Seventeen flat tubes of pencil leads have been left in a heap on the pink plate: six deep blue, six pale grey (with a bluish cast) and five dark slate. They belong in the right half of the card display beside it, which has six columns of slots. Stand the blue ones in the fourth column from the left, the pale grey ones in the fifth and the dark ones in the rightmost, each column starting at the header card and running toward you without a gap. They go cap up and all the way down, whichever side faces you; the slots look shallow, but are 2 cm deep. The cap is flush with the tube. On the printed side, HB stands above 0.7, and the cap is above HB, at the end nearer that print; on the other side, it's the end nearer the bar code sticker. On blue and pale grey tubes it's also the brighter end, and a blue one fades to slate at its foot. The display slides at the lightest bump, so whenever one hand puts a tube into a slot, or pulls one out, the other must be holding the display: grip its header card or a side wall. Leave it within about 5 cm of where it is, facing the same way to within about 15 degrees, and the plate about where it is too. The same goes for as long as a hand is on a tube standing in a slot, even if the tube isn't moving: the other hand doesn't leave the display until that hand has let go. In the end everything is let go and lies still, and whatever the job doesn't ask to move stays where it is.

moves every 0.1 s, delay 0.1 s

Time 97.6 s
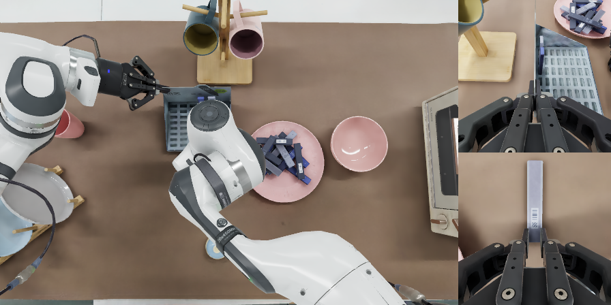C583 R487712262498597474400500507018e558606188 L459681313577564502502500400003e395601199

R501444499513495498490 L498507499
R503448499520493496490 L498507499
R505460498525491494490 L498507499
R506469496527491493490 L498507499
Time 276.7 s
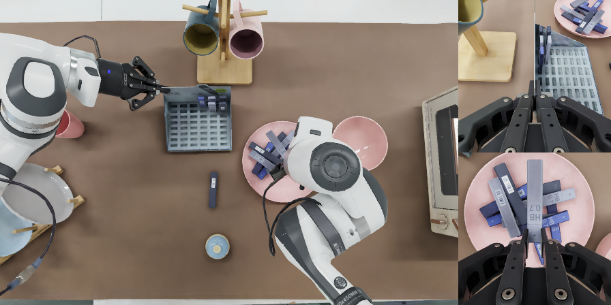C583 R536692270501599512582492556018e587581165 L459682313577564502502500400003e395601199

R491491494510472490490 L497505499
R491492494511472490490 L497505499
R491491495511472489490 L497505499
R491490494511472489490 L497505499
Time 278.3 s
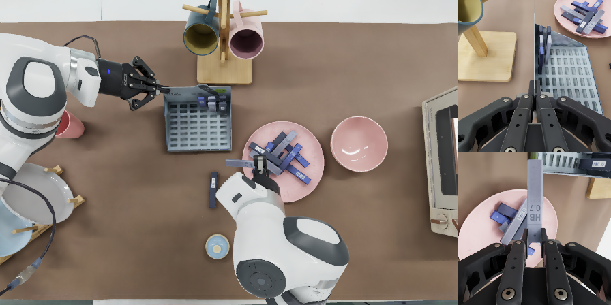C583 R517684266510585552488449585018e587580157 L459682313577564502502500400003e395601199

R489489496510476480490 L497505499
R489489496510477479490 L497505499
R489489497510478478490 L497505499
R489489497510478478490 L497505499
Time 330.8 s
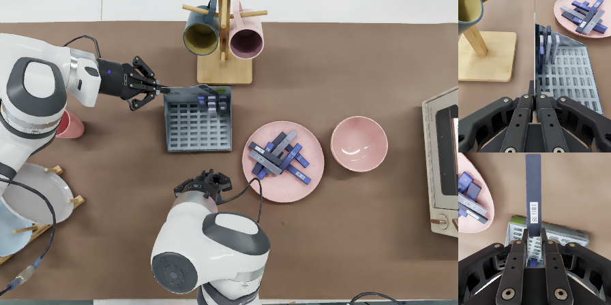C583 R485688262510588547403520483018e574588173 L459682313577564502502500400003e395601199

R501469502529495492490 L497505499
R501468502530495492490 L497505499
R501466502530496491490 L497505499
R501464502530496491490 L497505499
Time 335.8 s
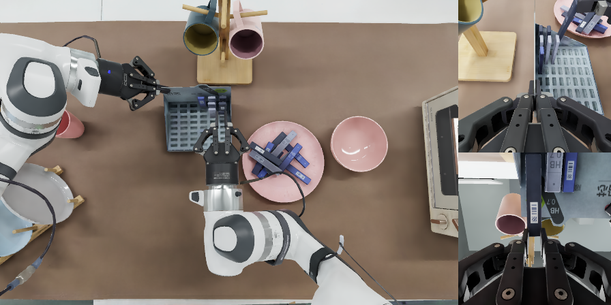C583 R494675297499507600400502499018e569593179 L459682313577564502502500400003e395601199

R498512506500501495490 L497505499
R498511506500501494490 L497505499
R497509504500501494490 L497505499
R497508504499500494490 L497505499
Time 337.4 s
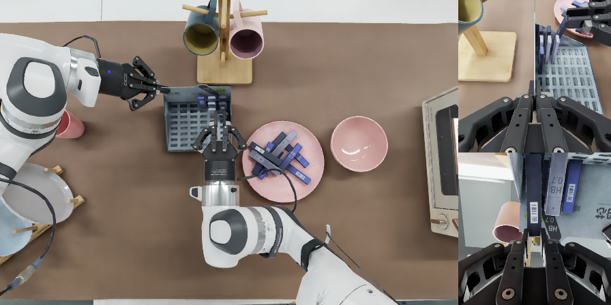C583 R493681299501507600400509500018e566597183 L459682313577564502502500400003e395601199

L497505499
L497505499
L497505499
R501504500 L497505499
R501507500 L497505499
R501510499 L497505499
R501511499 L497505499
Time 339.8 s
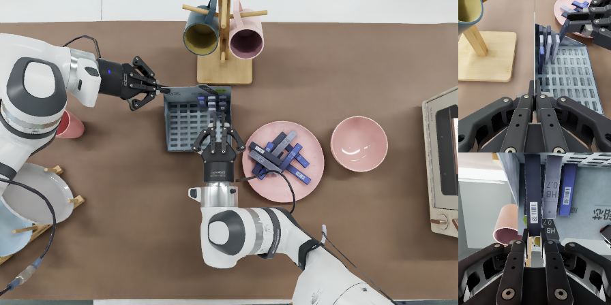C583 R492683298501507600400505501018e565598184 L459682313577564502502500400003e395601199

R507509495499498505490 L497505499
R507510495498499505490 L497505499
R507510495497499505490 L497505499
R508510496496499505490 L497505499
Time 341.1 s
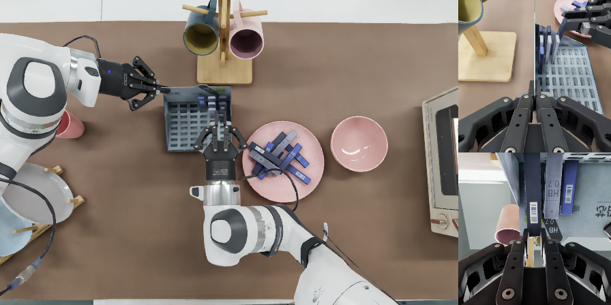C583 R493683299500506600400501500018e565598184 L459682313577564502502500400003e395601199

R506511494496499502490 L497505499
R506511494496499502490 L497505499
R506511494496499502490 L497505499
R506511494496499502490 L497505499
R506511494496499502490 L497505499
R505509491497499501490 L497505499
R504506488 L497505499
R504506487 L497505499
R503506485 L497505499
R503506485 L497505499
R503506486 L497505499
R499506487498499500490 L497505499
R496506488 L497505499
R496506489 L497505499
R495506490 L497505499
R495506491 L497505499
R498507492 L497505499
R500508492 L497505499
R503509493 L497505499
R504509493 L497505499
R505510494497499501490 L497505499
R505510495497499501490 L497505499
R505510495496499502490 L497505499
R506511496496499502490 L497505499
R506511496496499502490 L497505499
R506511496496499502490 L497505499
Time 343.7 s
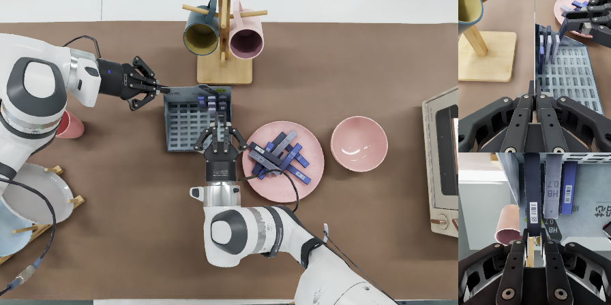C583 R493683299500506600400501500018e565598184 L459682313577564502502500400003e395601199

R506511496496499502490 L497505499
R505511496496499501490 L497505499
R505511496496499501490 L497505499
R505511496496499501490 L497505499
R505511496496499501490 L497505499
R505511496496499501490 L497505499
R505511496496499501490 L497505499
R505511496496499501490 L497505499
R505511496496499501490 L497505499
R505511496496499501490 L497505499
R505511496496499501490 L497505499
R505505496496499501490 L497505499
R505500496496499500490 L497505499
R503496495497500498490 L497505499
R501492494499500496490 L497505499
R500491495500501494490 L497505499
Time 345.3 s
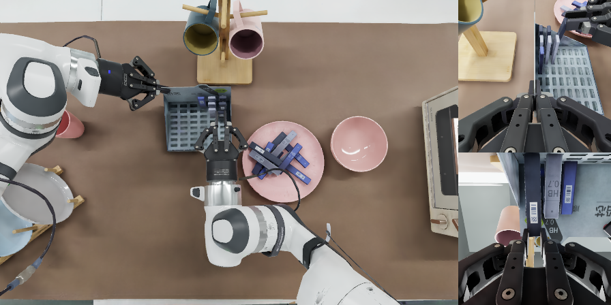C583 R493683299499507600400501499018e566597184 L459682313577564502502500400003e395601199

R499490496500501493490 L497505499
R500490498500502493490 L497505499
R501491499500502494490 L497505499
R502492501500503495490 L497505499
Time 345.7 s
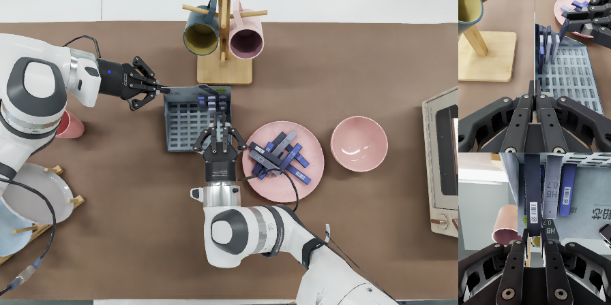C583 R492683299499508600400506498018e566597184 L459682313577564502502500400003e395601199

R503493501500503497490 L497505499
R503493501500503498490 L497505499
R503494501500503498490 L497505499
R503494501500503498490 L497505499
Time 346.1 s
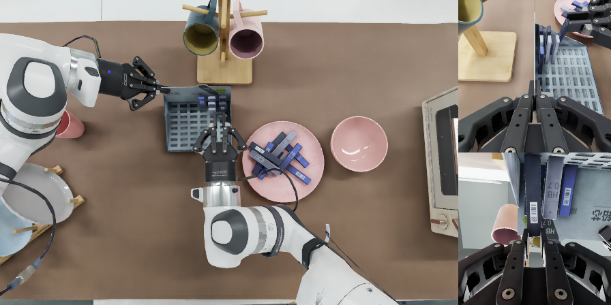C583 R492683299499508600400507498018e566597184 L459682313577564502502500400003e395601199

R503494501500503498490 L497505499
R503494501500503498490 L497505499
R503494501500503498490 L497505499
R503494501500503499490 L497505499
R502494501 L497505499
R501494500 L497505499
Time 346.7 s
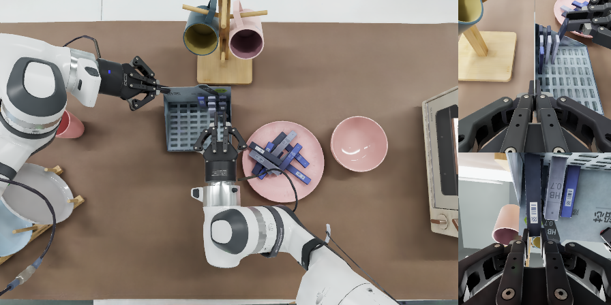C583 R493683299500508600400509499018e566597184 L459682313577564502502500400003e395601199

R500494500 L497505499
R500495500 L497505499
R500496499 L497505499
R500498499 L497505499
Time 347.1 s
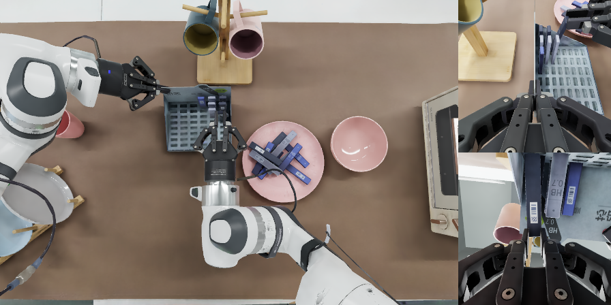C583 R493682299501508600400509501018e566597184 L459682313577564502502500400003e395601199

L497505499
L497505499
L497505499
R501503499 L497505499
R502507499 L497505499
R502510499 L497505499
R502512499 L497505499
R502512499 L497505499
R502511500 L497505499
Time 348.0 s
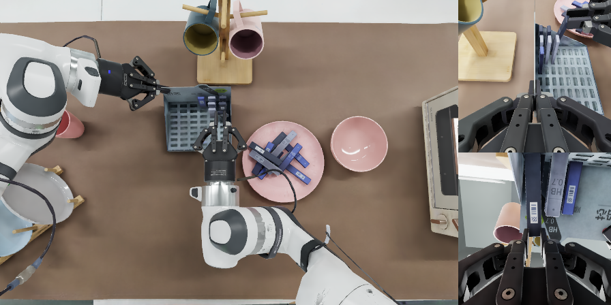C583 R493682299501508600400509501018e566597183 L459682313577564502502500400003e395601199

R501510500 L497505499
R501509500 L497505499
R501509498 L497505499
R501508495 L497505499
R500507494 L497505499
R500506492 L497505499
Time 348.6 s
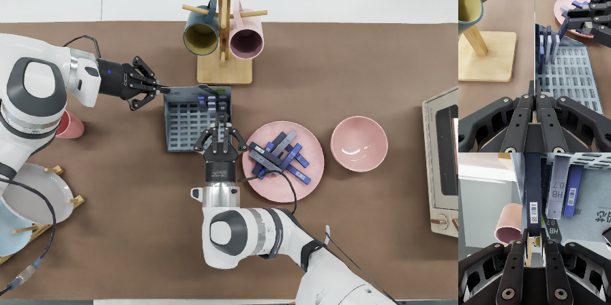C583 R493683298502508600400510501018e566597183 L459682313577564502502500400003e395601199

R499506494500499503490 L497505499
R498506495499499505490 L497505499
R496507497499499507490 L497505499
R495507497499498508490 L497505499
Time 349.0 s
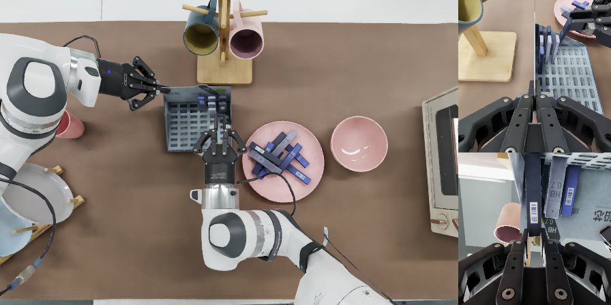C583 R493683297501507600400509501018e565597183 L459682313577564502502500400003e395601199

R497507498499498508490 L497505499
R498507499499498506490 L497505499
R502508500499498505490 L497505499
R504509500499498504490 L497505499
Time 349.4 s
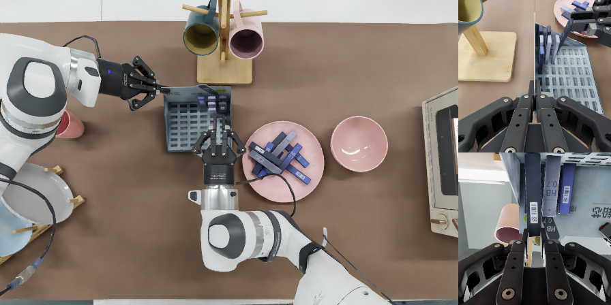C583 R492683297501507600400505501018e565597183 L459682313577564502502500400003e395601199

R507510500499498504490 L497505499
R508510500499498504490 L497505499
R508511501499498504490 L497505499
R508511502498498503490 L497505499
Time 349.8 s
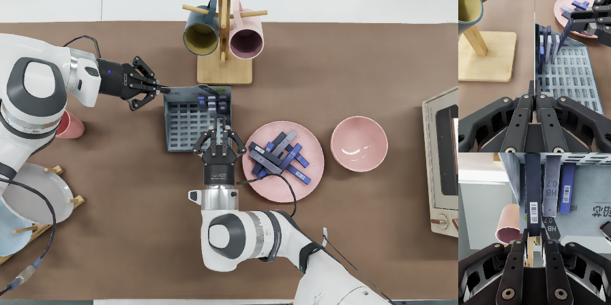C583 R493683297501507600400503501018e565597183 L459682313577564502502500400003e395601199

R508511502497497503490 L497505499
R508512503497497503490 L497505499
R508512503497497503490 L497505499
R507512502497497502490 L497505499
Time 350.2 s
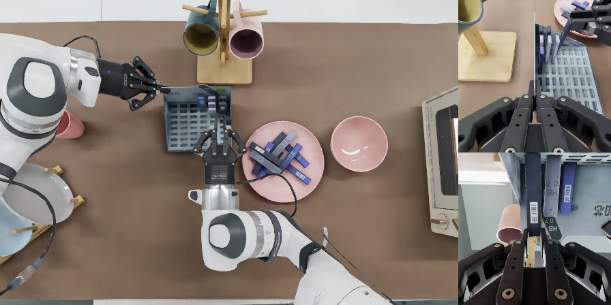C583 R493683297502507600400502501018e565597183 L459682313577564502502500400003e395601199

R506512502497497502490 L497505499
R506512502497497502490 L497505499
R506512502497497502490 L497505499
R506511501497497501490 L497505499
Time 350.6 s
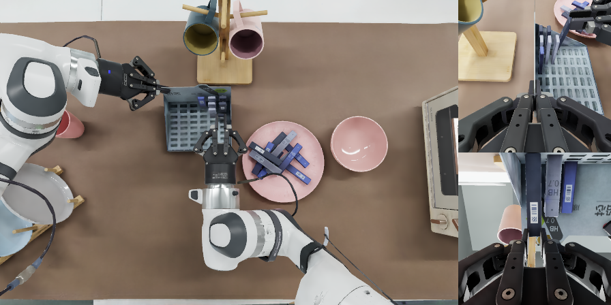C583 R493683297501507600400501501018e566597183 L459682313577564502502500400003e395601199

R505511500498497501490 L497505499
R504511499 L497505499
R504511499 L497505499
R503511499 L497505499
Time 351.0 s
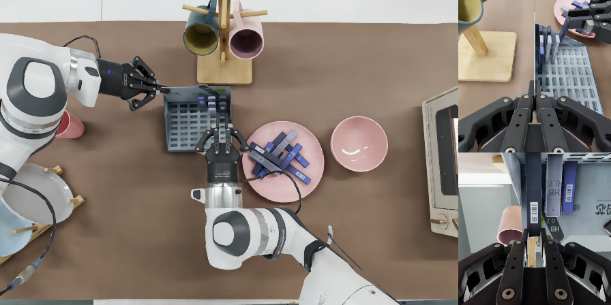C583 R494683298499508600400499499018e567597183 L459682313577564502502500400003e395601199

R503511499 L497505499
R503511499 L497505499
R503511499 L497505499
R503511499 L497505499
R503511499 L497505499
R503511499 L497505499
R501503499 L497505499
R500495500 L497505499
R500490500 L497505499
R500485499 L497505499
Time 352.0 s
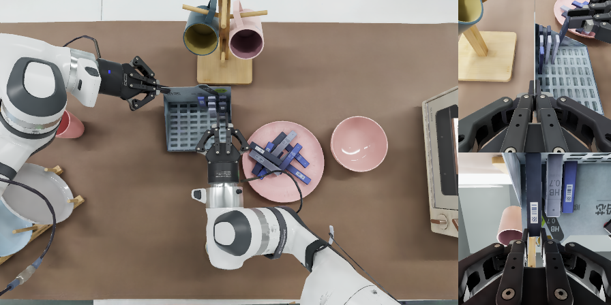C583 R494683298499508600400499499018e567596183 L459682313577564502502500400003e395601199

R499473497 L497505499
R499462495 L497505499
R499443489 L497505499
R501429483 L497505499
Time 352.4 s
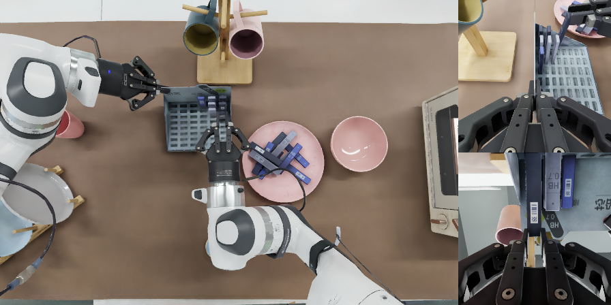C583 R494679298497510599400498497018e569594181 L459682313577564502502500400003e395601199

R502434470 L497505499
R502445458 L497505499
R503459450 L497505499
R503475446500502498490 L497505499
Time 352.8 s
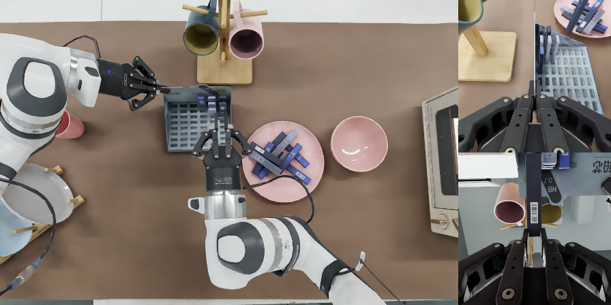C583 R494664292497510599400498497018e574588172 L459682313577564502502500400003e395601199

R503485445501502497490 L497505499
R503489445502503497490 L497505499
R503489458503503498490 L497505499
R500493460502503494490 L497505499
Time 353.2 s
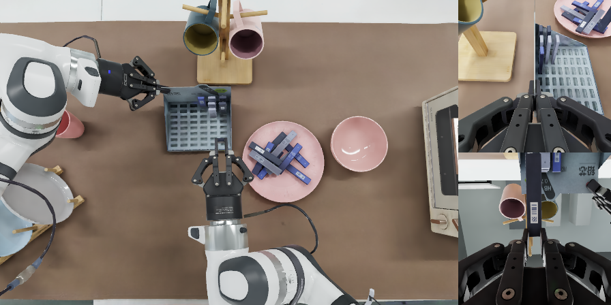C583 R494663277496512599400498496018e577584164 L459682313577564502502500400003e395601199

R498497463501504490490 L497505499
R497497468501504490490 L497505499
R493496473501505484490 L497505499
R490495479500505479490 L497505499
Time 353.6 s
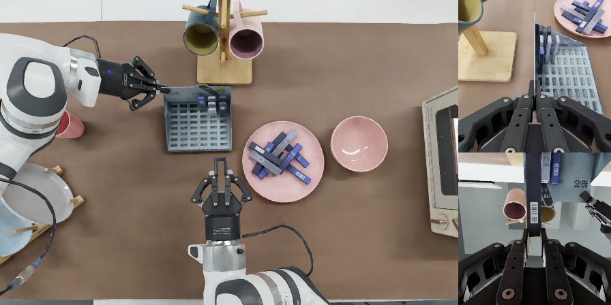C583 R493667267498513599400506497018e577583160 L459682313577564502502500400003e395601199

R486495485498506475490 L497505499
R482497488497506474490 L497505499
R482497494498505481490 L497505499
R480499497498505482490 L497505499
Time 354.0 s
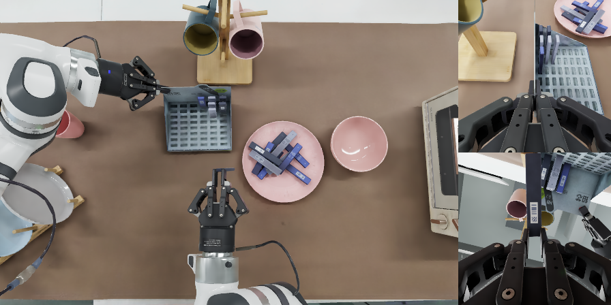C583 R492667262504515599404528500018e576583159 L459682313577564502502500400003e395601199

R481501499498505483490 L497505499
R481501499497505483490 L497505499
R482499499498505487490 L497505499
R482498499498505488490 L497505499
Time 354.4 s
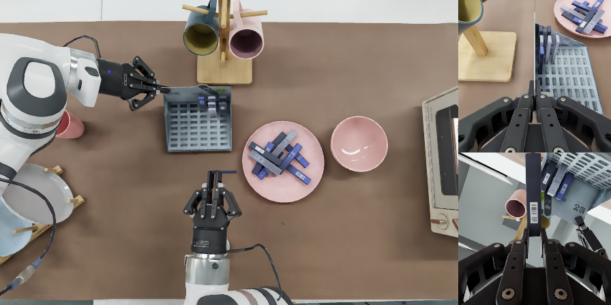C583 R490669261508516598410543500018e573584161 L459682313577564502502500400003e395601199

R482498499497505486490 L497505499
R482499498497505485490 L497505499
R482498498497505486490 L497505499
R485498498498504490490 L497505499
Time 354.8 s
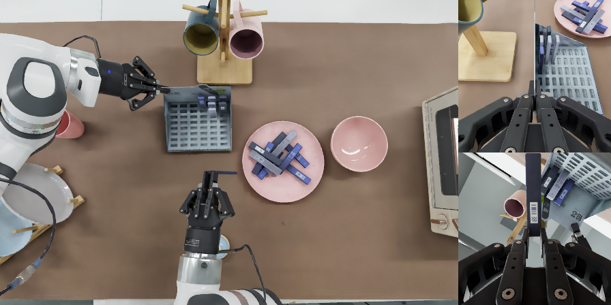C583 R487669261512517598416554501018e570586163 L459682313577564502502500400003e395601199

R487497498499504494490 L497505499
R490496498499504496490 L497505499
R491495498499504497490 L497505499
R491494498499503498490 L497505499
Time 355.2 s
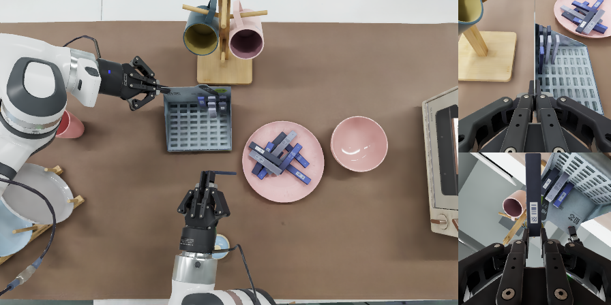C583 R486670261513518597419558500018e569587164 L459682313577564502502500400003e395601199

R491494498500503498490 L497505499
R492495498500503498490 L497505499
R494498499 L497505499
R496501500 L497505499
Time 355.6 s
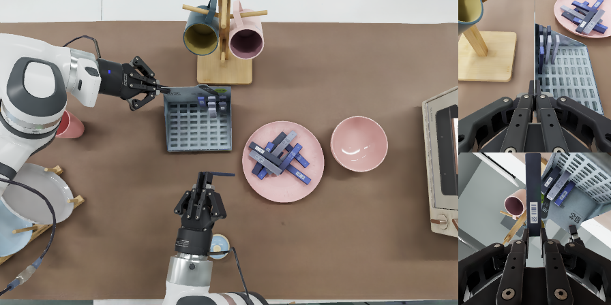C583 R485669261516518597420560502018e568587165 L459682313577564502502500400003e395601199

R499501501 L497505499
L497505499
R502499501 L497505499
R502498500 L497505499
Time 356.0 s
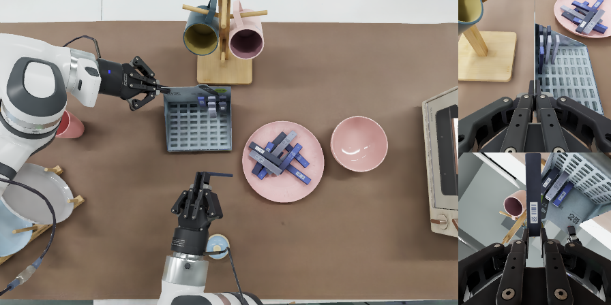C583 R483669261517518597420560503018e566588166 L459682313577564502502500400003e395601199

R502498500 L497505499
R502498500 L497505499
R502498500 L497505499
R502498500 L497505499
R502498500 L497505499
R502498500 L497505499
R502498500 L497505499
R502498500 L497505499
R502498500 L497505499
R502498500 L497505499
R506494510503499508490 L497505499
R510490521505498515490 L497505499
R512488530507496522490 L497505499
R513487534508494524490 L497505499
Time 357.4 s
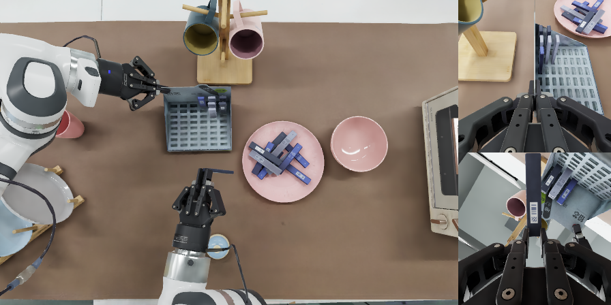C583 R485667264517517597416554505018e568588166 L459682313577564502502500400003e395601199

R514488534508493525490 L497505499
R513488532508492525490 L497505499
R511488530508492526490 L497505499
R511488529508492526490 L497505499
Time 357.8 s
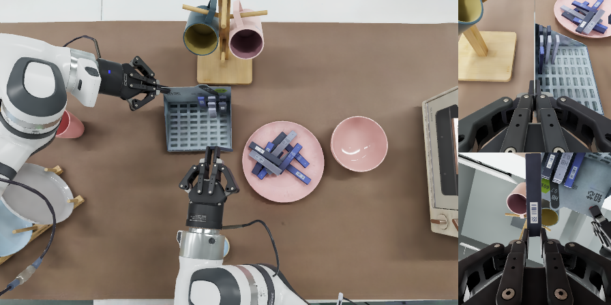C583 R490663276510513599405531506018e572586167 L459682313577564502502500400003e395601199

R510488529508492526490 L497505499
R510489529507492526490 L497505499
R505495529505493518490 L497505499
R501501528503494511490 L497505499
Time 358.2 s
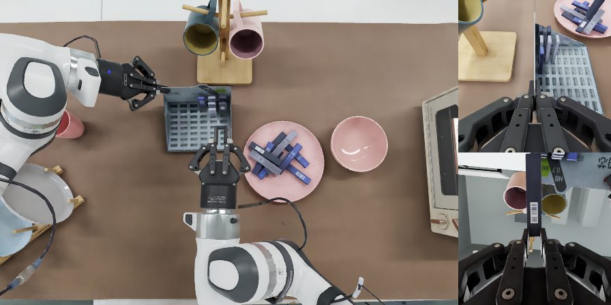C583 R495659286504507600400506503018e575586168 L459682313577564502502500400003e395601199

R495510525501495506490 L497505499
R490518525501495504490 L497505499
R487528522501495503490 L497505499
R486538520500496502490 L497505499
